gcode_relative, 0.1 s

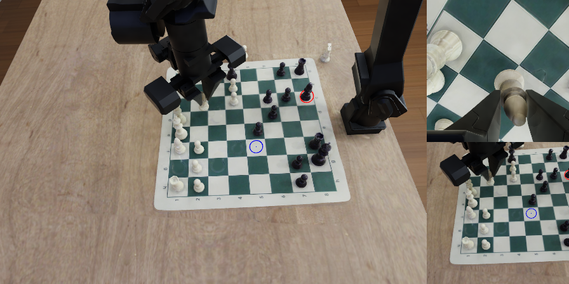R 317 -39 59, -3 1 -100, -80 -60 2, 12. Camera 271 289 475, 6 -48 -88, -100 2 -7

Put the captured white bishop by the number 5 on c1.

G91 G1 X17.5 Y-8.6 Z-3.6 A0.1 B0.0 C-0.2 S6.5
